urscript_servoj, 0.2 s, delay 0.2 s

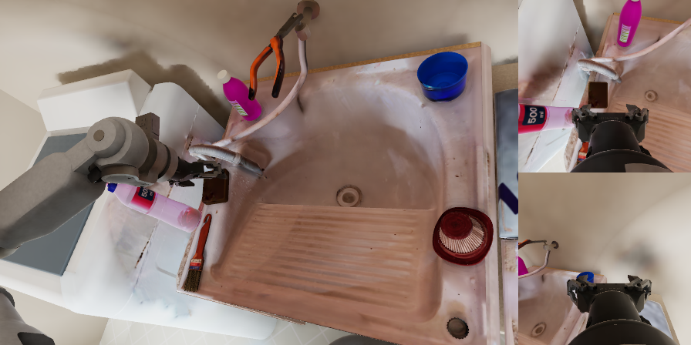R joints -81 44 47 119 49 -35 -9, 537 -329 200, 91 29 -29, 29 -96 -4, 102. L joints -22 -13 67 -119 -156 29 -78, 418 341 95, 24 13 -96, 26 -96 -7, 92. Camera 145 -206 703, 37 52 -77, 23 -85 -47
servoj([-1.4108, 0.7746, 0.8213, 2.0709, 0.8510, -0.6074, -0.1648]) # right
rq_move(0) # right
servoj([-0.3865, -0.2206, 1.1767, -2.0701, -2.7222, 0.5014, -1.3646]) # left
rq_move(24) # left

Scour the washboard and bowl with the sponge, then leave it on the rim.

halt
